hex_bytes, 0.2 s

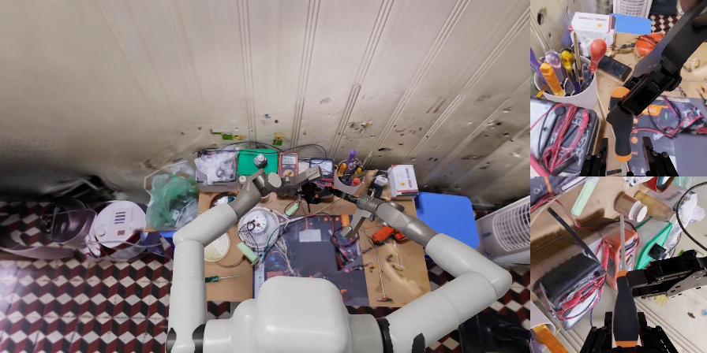R 247 1136 479, -64 52 57, -66 -75 -5, 29. L 206 1154 466, 79 60 6, 12 -6 -99, 40. Camera 1361, -1 90 43, 100 1 0

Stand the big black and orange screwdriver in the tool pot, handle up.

800800800800800800FFF74287066C7D67BB7FF69E
